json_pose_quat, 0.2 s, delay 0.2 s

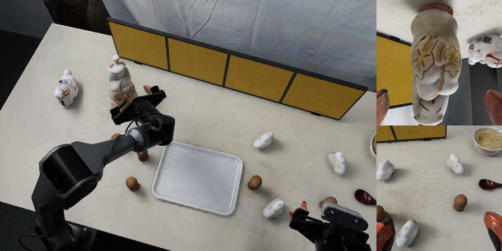R 203 -320 228, 74 -10 -66, -12 -99 2, 99. L 415 243 158, 56 66 -51, -75 66 2, 99. Camera -8 -48 985, 42 11 -90, 26 -97 0
{"right": {"position": [0.203, -0.320, 0.228], "rotation": [0.034, 0.910, -0.051, 0.410], "gripper": 0.099}, "left": {"position": [0.415, 0.243, 0.158], "rotation": [0.447, -0.356, 0.792, 0.213], "gripper": 0.099}}

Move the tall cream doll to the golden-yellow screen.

{"right": {"gripper": 0.100}, "left": {"position": [0.434, 0.259, 0.145], "rotation": [0.449, -0.356, 0.792, 0.211], "gripper": 0.100}}
